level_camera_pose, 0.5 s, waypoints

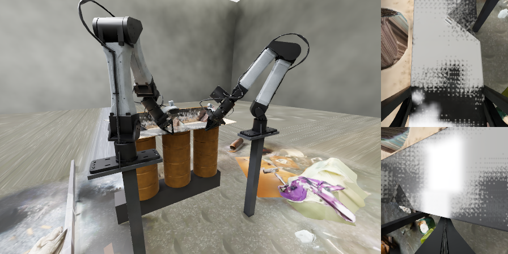R 88 234 788, -60 79 13, 76 51 41, 0. L -115 224 747, 45 84 30, 46 7 -88, 92. Camera 238, 0 28 96, 100 1 0
R522559447440579513576551541000 L471556437545584530546507412092

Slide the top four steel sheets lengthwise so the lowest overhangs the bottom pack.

L470556436545584529545507411080
